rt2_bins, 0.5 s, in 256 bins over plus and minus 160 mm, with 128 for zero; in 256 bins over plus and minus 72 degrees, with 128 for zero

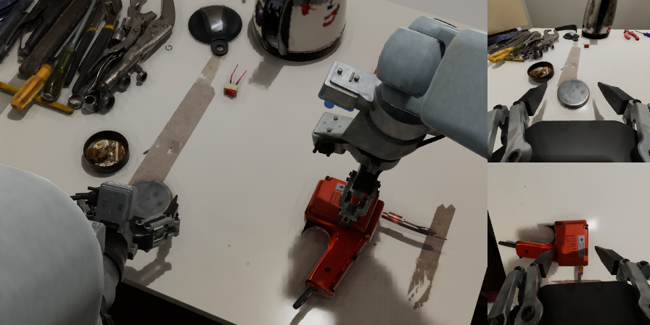R 548 -145 52, 2 14 -99, 99 -13 0, 79. L 497 135 35, 89 4 -45, 4 -100 -1, 93. Camera -17 -152 952, 54 15 -83, 27 -96 0

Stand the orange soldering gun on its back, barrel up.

0 128 123 128 156 124 127 57 142 167 132 128 128 130 21
